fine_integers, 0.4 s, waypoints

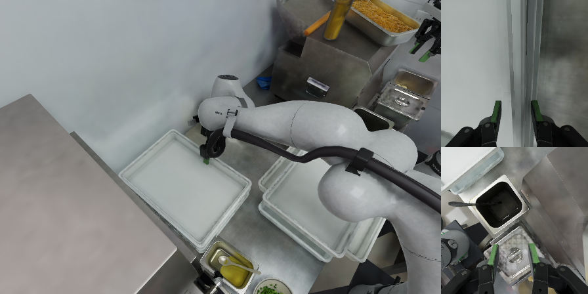R 320 -390 434, 14 21 -97, 82 -57 0, 45. L 718 276 117, -6 36 -93, 5 -93 -36, 45. Camera 352 625 910, 38 -43 -82, -75 -66 0
32035,-39004,43373,-26618,-13910,-3434,4521,71817,27552,11739,-27722,-811,644,4480

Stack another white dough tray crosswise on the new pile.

32033,-39004,43372,-26631,-13880,-3431,4542,73213,27606,10957,-27736,-876,279,4088
